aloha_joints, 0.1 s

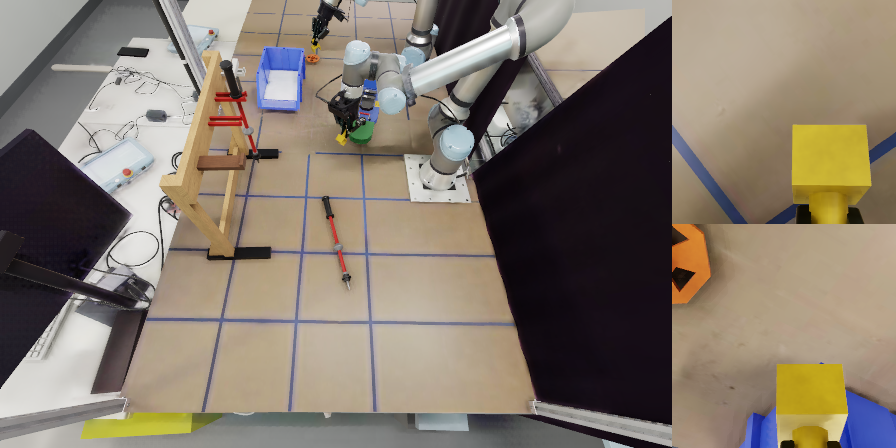R joints 66 -88 126 -146 -67 129, 550 -360 156, 42 25 -87, -50 86 0, 16. L joints -90 -82 -128 -57 94 -52, 398 264 144, 5 7 -100, 80 -60 0, 16. Camera 453 1085 914, -2 -47 -88, -100 -1 3
[-1.562, -1.425, -2.230, -0.991, 1.643, -0.916, 0.19, 1.145, -1.533, 2.200, -2.555, -1.161, 2.259, 0.18]

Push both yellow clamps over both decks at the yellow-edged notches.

[-1.562, -1.426, -2.230, -0.991, 1.643, -0.916, 0.00, 1.153, -1.526, 2.190, -2.538, -1.164, 2.271, 0.00]
